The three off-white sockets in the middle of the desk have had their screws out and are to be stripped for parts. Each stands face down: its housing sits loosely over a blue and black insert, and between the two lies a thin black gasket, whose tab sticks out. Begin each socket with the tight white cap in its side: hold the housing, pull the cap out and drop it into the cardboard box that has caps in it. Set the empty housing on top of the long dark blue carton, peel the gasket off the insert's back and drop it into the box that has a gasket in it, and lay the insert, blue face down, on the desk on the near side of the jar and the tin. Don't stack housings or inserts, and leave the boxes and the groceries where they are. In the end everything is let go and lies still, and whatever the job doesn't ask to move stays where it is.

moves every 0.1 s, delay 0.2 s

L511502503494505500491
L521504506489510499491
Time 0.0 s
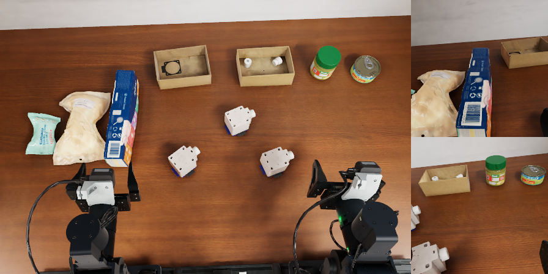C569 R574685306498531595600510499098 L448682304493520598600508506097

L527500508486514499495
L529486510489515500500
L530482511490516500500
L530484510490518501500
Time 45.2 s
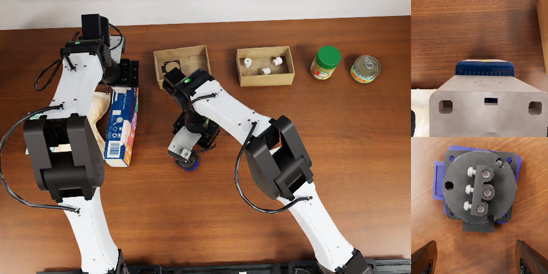C569 R494725328495598481412505546060 L442704370500594533600501499089

R496500496 L505452503506502499500
R496501496 L505454498505502499500
R496500496 L505451500506502499500
R496500496 L505447502508502499500
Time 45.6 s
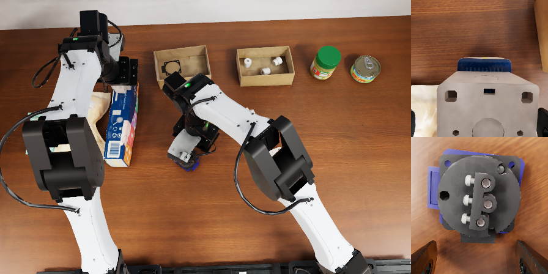C569 R493725328494598483412503548060 L442702369500595530600501499089

R496500496 L505446504509501499500
R496500496 L505448503509501499500
R496500496 L505451504509502499500
R496500496 L505453503509502498500
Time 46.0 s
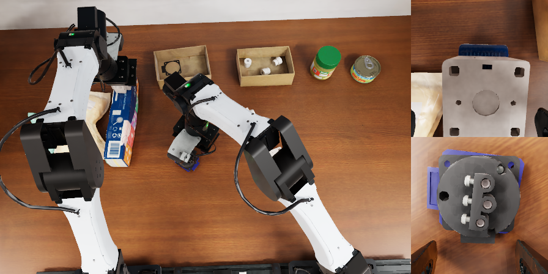C569 R493725328494598483412503548060 L442697367500596528600501499089

R496500496 L505454503509502498500
R496500496 L505454503509502498500
R497500496 L506455504510502498500
R497500496 L507457505510502498500
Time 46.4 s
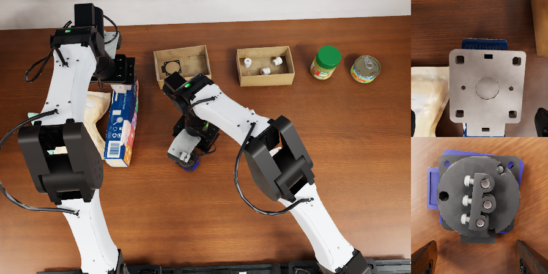C569 R493725328494598483412503548060 L441695365500596526600501500089

R498500496 L507460505510502498500
R498500496 L507462506509502498500
R499500497 L507463506509502498500
R499500497 L507463506509502498500
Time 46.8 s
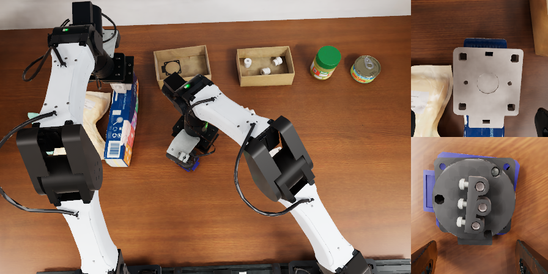C569 R493725328493598483413502549060 L441693365499596527600501500089

R499500497 L507468505508502499500
R499500497 L506479503505502499500
R499500497 L505493501
R500500498 L504503500
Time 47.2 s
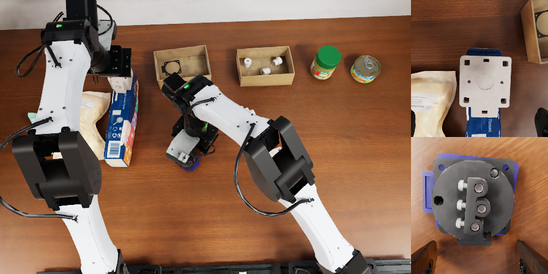C569 R493725328493598483413502549060 L441683367499594535600501500089

L503506499
L502505499
L501505499
L501505500
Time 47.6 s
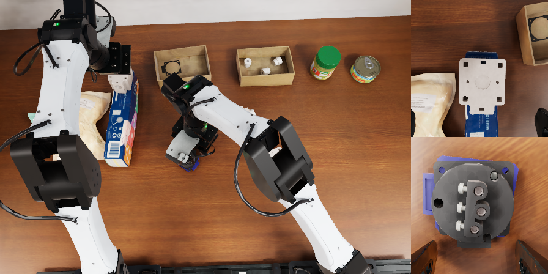C569 R492725328493598483413502549060 L442683367500593536600500499089

L501505500
L501505499
L501505500
L501505499
L501505499
R500500500500499500460 L501505499
R500500500500499499460 L500504499
R502500501501500498476 L500504499
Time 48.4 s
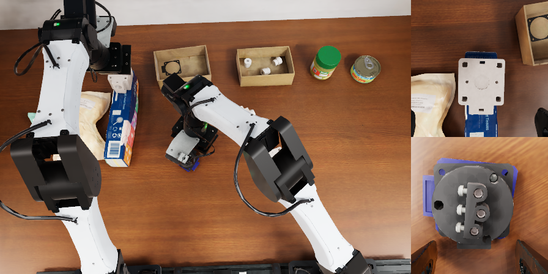C569 R491725328491598483413501549039 L442683367500593536600500499089

R503500504501500499492 L499504499
R503500505502500499492 L499504499
R503500505502500499492 L500504499
R499487509504500501490 L499503500
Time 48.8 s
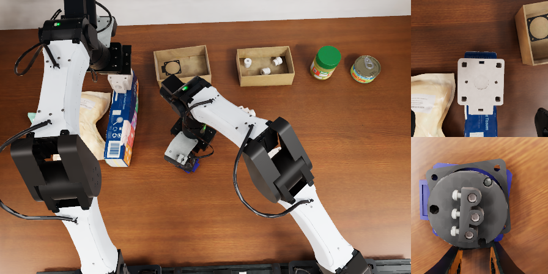C569 R491725326492598482412502548022 L442683367500594535600500499089

R495474513506500504490 L499502500
R494471513506500504490 L499502501
R492468512506500505490 L499502501
R492465511506500505490 L499502501
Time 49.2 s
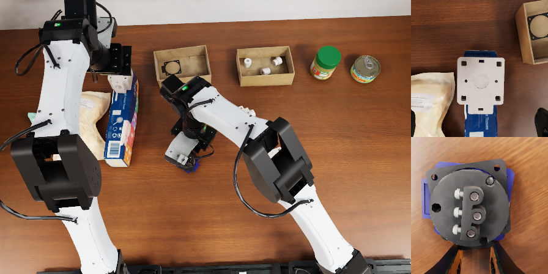C569 R492724327493598482412503548022 L442683367500594535600500499089

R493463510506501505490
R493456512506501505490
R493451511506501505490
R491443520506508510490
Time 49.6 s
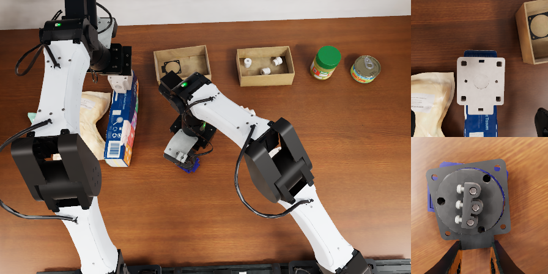C569 R492720326494598481412504548022 L442684367501594535600500499089

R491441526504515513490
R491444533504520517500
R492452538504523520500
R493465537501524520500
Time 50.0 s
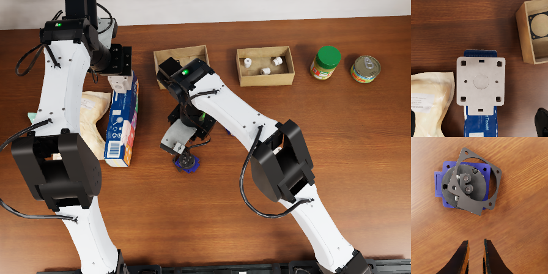C569 R490708332486598485417497555012 L442684367501594534600500499089

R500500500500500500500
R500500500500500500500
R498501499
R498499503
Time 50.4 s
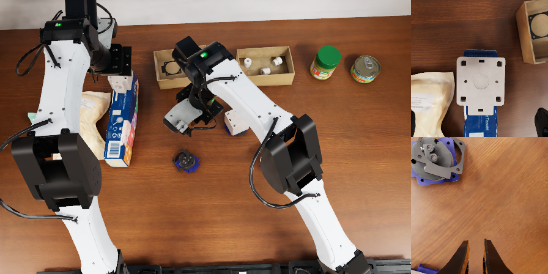C569 R492707338479597487424493565012 L442684367501594534600500499089

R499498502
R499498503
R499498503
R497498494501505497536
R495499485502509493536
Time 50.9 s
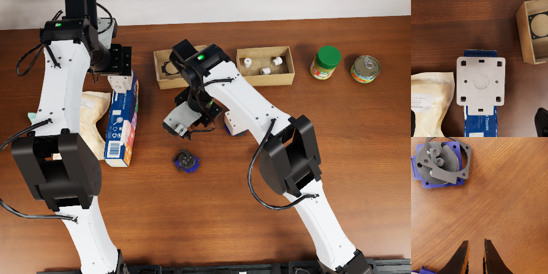C569 R492707337480597486424493564012 L442684367501594534600500499089

R495499477502514488517
R492490474503517487500
R492486478505519487500
R495488482505521486500
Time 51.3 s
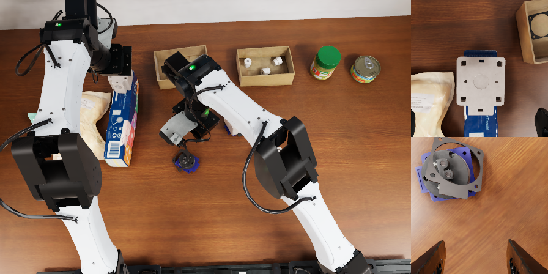C569 R490713331490598486429503570047 L442684367501594534600500499089

R498488490505517490500
R497493499506514494500
R498500504505511496500
R498504503504509496500
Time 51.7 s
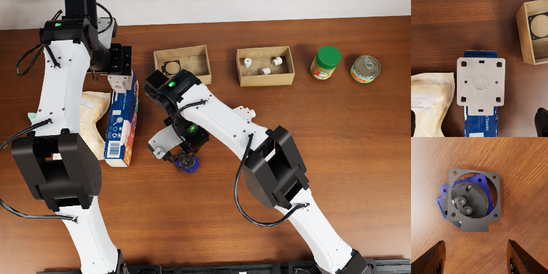C569 R489713324502599487440511579047 L442684367501594535600500499089

R497507502503507497500
R496508500502505497500
R497508500501504498500
R497508501501503499500
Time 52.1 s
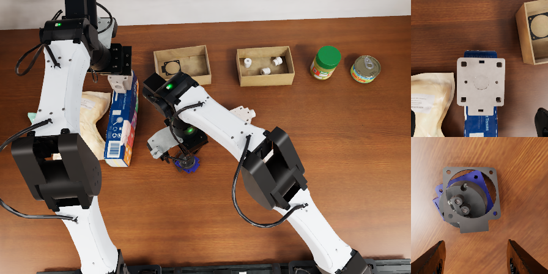C569 R490714324505599489446512583047 L442684367501594535600500499089

R497508502
R498508501
R499508499
R500506499
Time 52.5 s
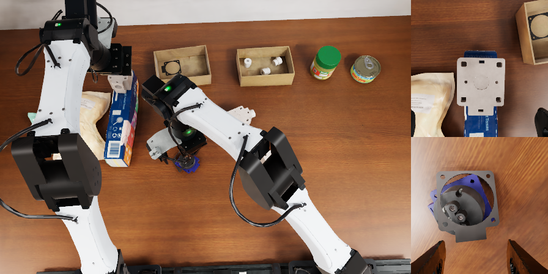C569 R489716325505599489447511584047 L442684367501594535600500499089

R499504499
R499504499
R499504500
R499504500
R499503499
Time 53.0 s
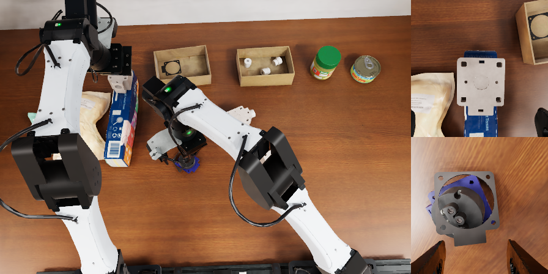C569 R490717324505599489448512584047 L442684367501594535600500499089

hold
hold
hold
hold
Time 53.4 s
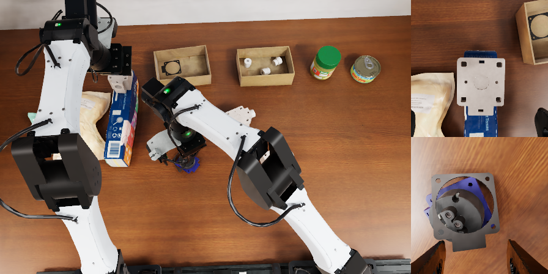C569 R489718324506599489448512585047 L442684367501594535600500499089

hold
R501501498500500500488
R501503496500500500488
R501501496500500500494
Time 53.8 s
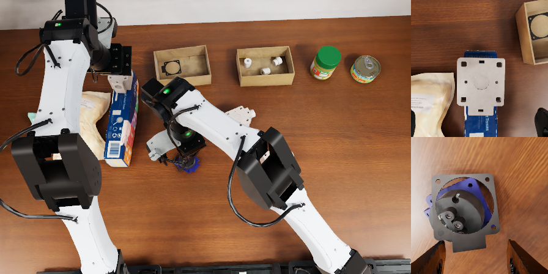C569 R489718324506599490448512585042 L442684367501594535600500499089

R499496498
R499494498
R499494498
R499494498
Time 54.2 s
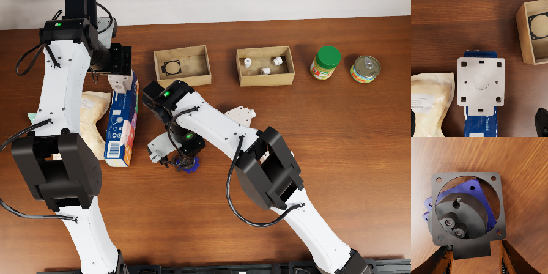C569 R490720323507599489449513585036 L442684367501594535600500499089

R499495498
R499495499
R500495499
R499495499
R499495500
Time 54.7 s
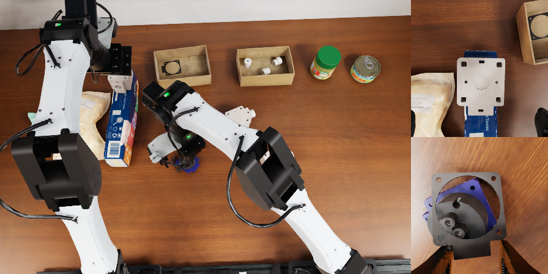C569 R490720323507599490449513585036 L442684367501594535600500499089

R499495501
R499495501
R498495501
R499496501
R498496501
R499496501
R499496501
R499497501
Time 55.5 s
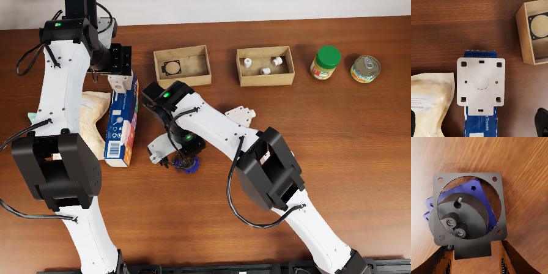C569 R490719323507599490449512585036 L442684367501594535600500499089

hold
hold
hold
hold
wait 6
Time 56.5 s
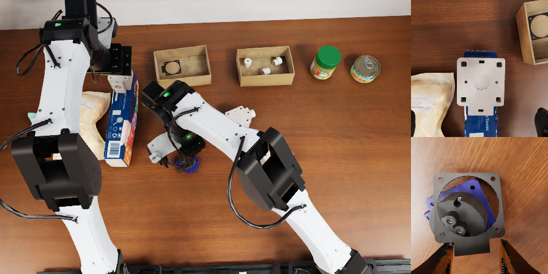C569 R490719323506599490448512585036 L442684367501594535600500499089

hold
hold
hold
R501501500500500500478
R501501500500500500478
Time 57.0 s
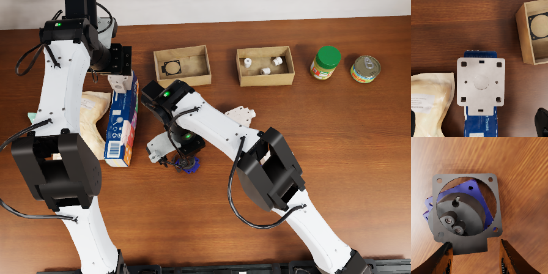C569 R489719323506599490448511585036 L442684367501594535600500499089

R501501499500500500490
R502501499500500499492
R502501499500500499492
R502501499500500499492
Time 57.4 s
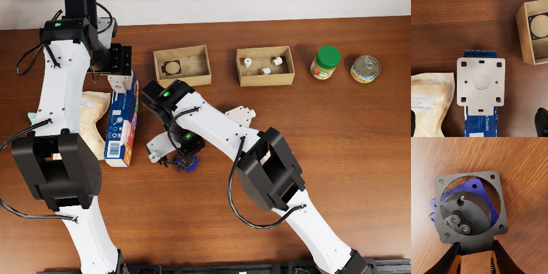C569 R489719323506599490448511585023 L442684367501594535600500499089

R497488503502500502490
R493475507504500504490
R493472507504500505490
R494473506504500504490
R497477503502500502490
R498480503
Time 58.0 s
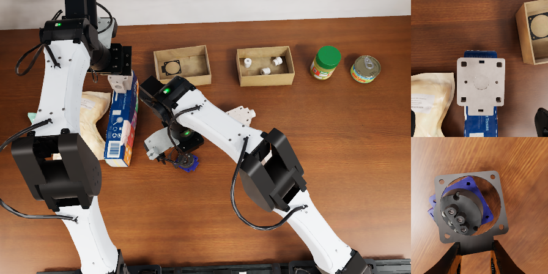C569 R488712325502600493448507585023 L442684367501594535600500499089

R497477503
R497477503
R497481515502503506490
R498489527502507511490
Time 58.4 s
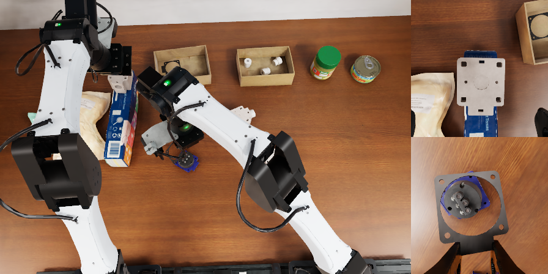C569 R487702325501600495448505585023 L442684367501594535600500499089

R500497536502510514490
R502497546502513517490
R504498545501515517490
R502499541500515517490
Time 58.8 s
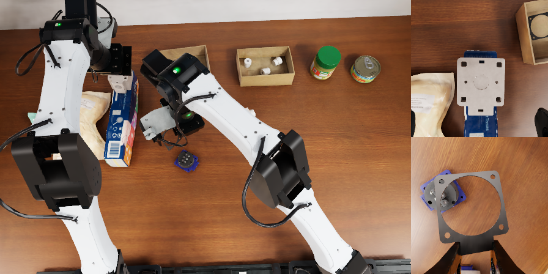C569 R486699336486599500455493589022 L442684367501594535600500499089

R500501523498510512490
R501505522497511511490
R500506529498513512490
R500506535500515514490
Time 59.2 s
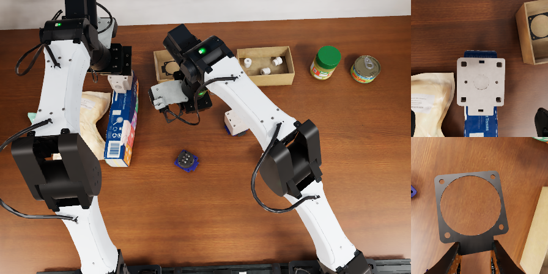C569 R487697349471595507469484594022 L442684367501594535600500499089

R503509538501516515490
R505513537501516515490
R506510534501516514490
R504501535503516515490
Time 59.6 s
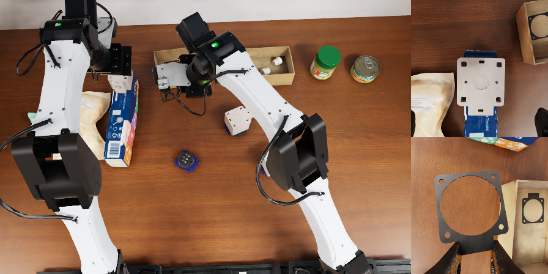C569 R485699363456588519486473595022 L442684367501594535600500499089

R504496537505516515490
R505499538505516515490
R506505536505515513490
R507509525502512509490
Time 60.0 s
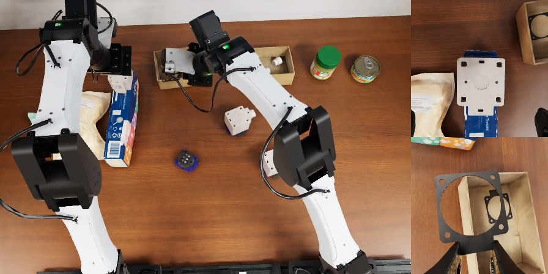C569 R484698377446576535506462592022 L442684367501594535600500499089

R507519518499510506490
R506525515499509504490
R506530514499509504490
R509536512498508502490
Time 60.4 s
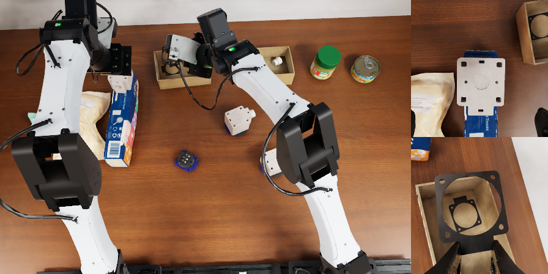C569 R484696385441566546519456588022 L442684367501594535600500499089

R510536509496507500490
R510537506495506498490
R510539505495505497490
R509543503494504497490
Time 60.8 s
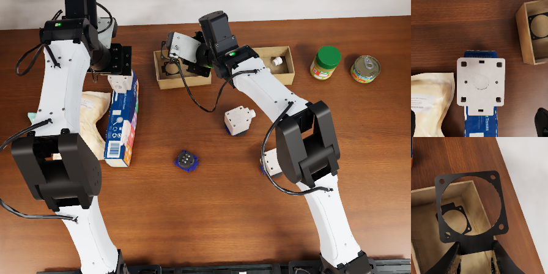C569 R484697387440562550524455586022 L442684367501594535600500499089

R509545503494504497490
R509548503494504497490
R509548503494504496490
R510545502493504496490
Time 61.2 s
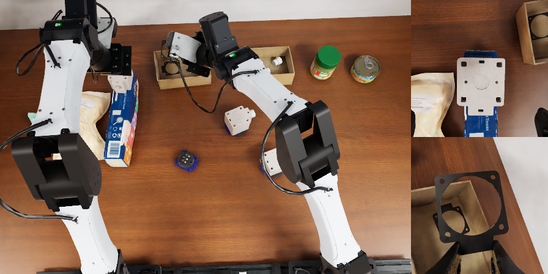C569 R484698388440561551525454585022 L442684367501594535600500499089

R510541502494504496490
R509538502494504497490
R509537502494504497490
R509537502494504497490
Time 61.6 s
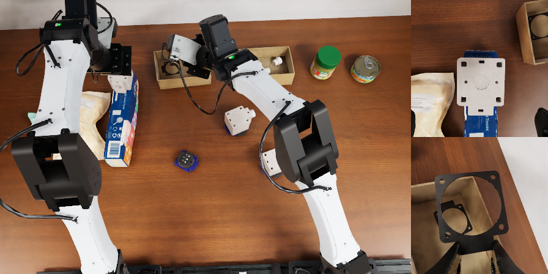C569 R484701388440562551525455585022 L442684367501594535600500499089

R509533501495503497490
R506521501497502498490
R502506501
R499497501
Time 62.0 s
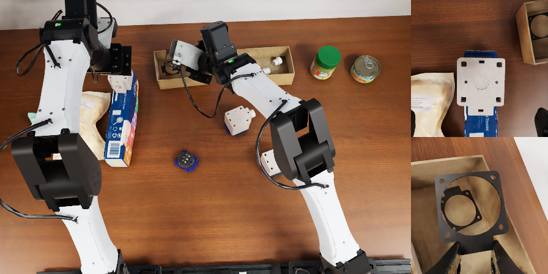C569 R486711388444567549526459587022 L442684367501594535600500499089

R498495501
R499496500
R498496500
R499496500
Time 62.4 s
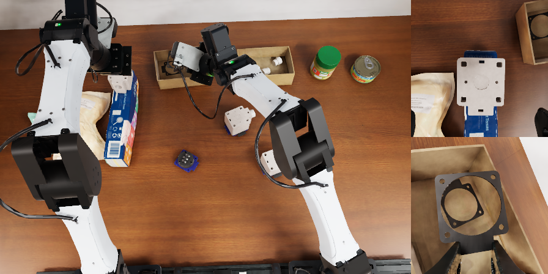C569 R486711388444567549527458587022 L442684367501594535600500499089

R499496500
R499496500
R499496500
R499497500
R499497500
R499497500501500500520
R499497500501500500520
R499497500500500500513
R500498500
R500497500
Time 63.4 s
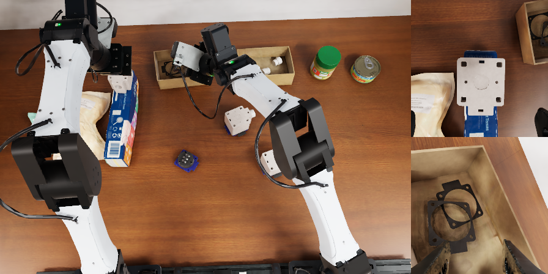C569 R486711388444566549527458587041 L442684367501594535600500499089

R500497500
R497484505503500502500
R494471510506500504500
R495463497503503502500
R497459483499506500500
